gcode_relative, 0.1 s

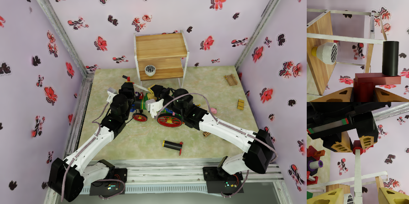R 315 68 333, 61 78 -11, 29 -8 95, 31. L 373 163 319, 99 -13 -8, 9 5 99, 18. Camera -129 44 961, 53 1 -85, -1 -100 -2

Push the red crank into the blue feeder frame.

T1 G91 G1 X3.7 Y4.5 Z-0.8 A0.0 B0.0 C0.0 S31.7
T2 G91 G1 X0.0 Y0.0 Z0.0 A0.0 B0.0 C0.0 S0.0
